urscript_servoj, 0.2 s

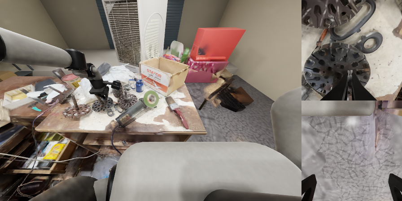R joints -34 73 -108 -115 -4 37 -3, 121 -261 -209, -1 0 -100, 100 0 -1, 89. L joints -110 55 -118 -87 32 11 -59, 425 328 105, -2 0 -100, -100 -7 2, 5. Torso joints 552. Base. Camera 64 59 459, 70 0 -72, 0 -100 0
servoj([-0.5963, 1.2724, -1.8792, -2.0006, -0.0684, 0.6488, -0.0530]) # right
rq_move(2) # right
servoj([-1.9258, 0.9629, -2.0620, -1.5132, 0.5564, 0.1862, -1.0284]) # left
rq_move(242) # left
set_torso([0.552])
set_base([0.000, 0.000, 0.0000])

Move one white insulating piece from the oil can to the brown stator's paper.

servoj([-1.9335, 1.0540, -2.0682, -1.5629, 0.4709, 0.1508, -1.0241]) # left
rq_move(252) # left
